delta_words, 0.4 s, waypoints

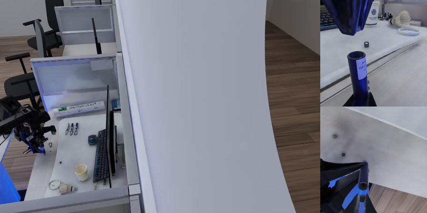R -735 1160 1154, -1 100 -1, 50 -1 -86, 7. L -743 1236 1159, 81 8 -58, -58 -2 -82, 11. Camera 1305, 0 60 80, 100 0 0

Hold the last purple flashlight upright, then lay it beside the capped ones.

R down 8 tipaway 0 close 7 L right 0 tipaway 0 close 11
